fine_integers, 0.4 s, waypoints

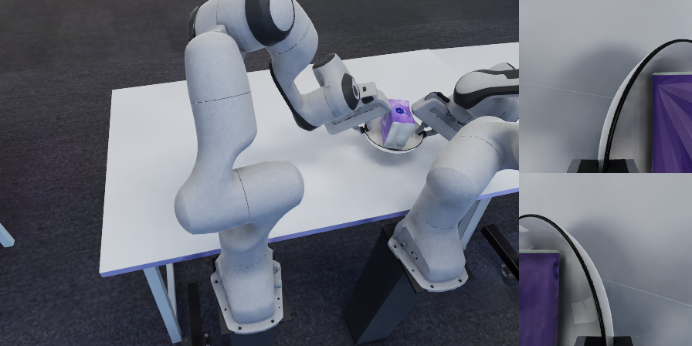R 288 -370 81, 18 52 -83, -26 -79 -56, 6. L 345 -201 79, -17 -54 -82, -27 -78 57, 5. Camera -426 304 827, 65 -14 -75, -21 -98 0
28751,-36993,8128,-25255,4088,-1332,593,34511,-20140,7879,25047,-4105,-1105,540

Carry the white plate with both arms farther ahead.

32695,-21532,9031,-25194,1815,-565,0,35322,-3882,9269,25379,-1855,-487,0
